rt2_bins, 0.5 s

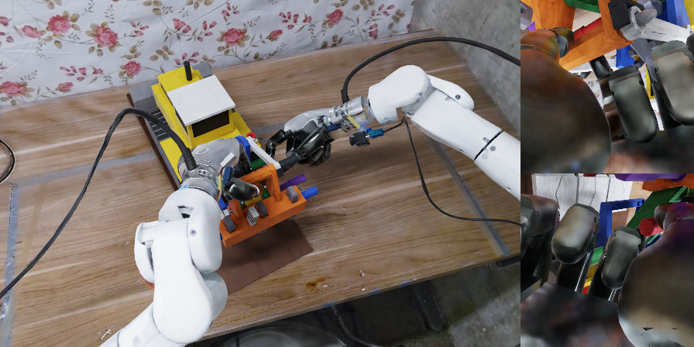R 529 -78 184, -35 91 -21, -80 -17 58, 12, tips 54 -143 239, 54 -165 238, 48 -134 149, 70 -130 139, 78 -143 115. L 473 -17 254, 12 -48 -87, 98 20 3, 18, tips -23 143 236, -24 169 236, -7 147 143, 14 148 139, 24 161 123. Camera 64 92 893, 54 -16 -83, -29 -96 0

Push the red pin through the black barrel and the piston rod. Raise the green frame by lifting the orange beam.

0 130 120 128 128 128 128 255 128 128 128 128 128 128 128 128 128 128 128 128 128 128 128 128 128 128 128 128 128 255 128 128 128 128 128 128 128 128 128 128 128 128 128 128 128
